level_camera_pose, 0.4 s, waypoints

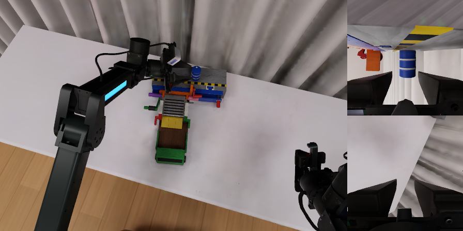R 313 569 126, 12 69 72, -19 -69 70, 28. L 53 663 441, 97 25 6, -6 0 100, 44. Camera 763, 0 92 39, 100 0 0
R578642282512569572481431570028 L513666360597525506494500600044

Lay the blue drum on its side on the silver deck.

R583641276517571569477435572029 L512667361596527508492500600044
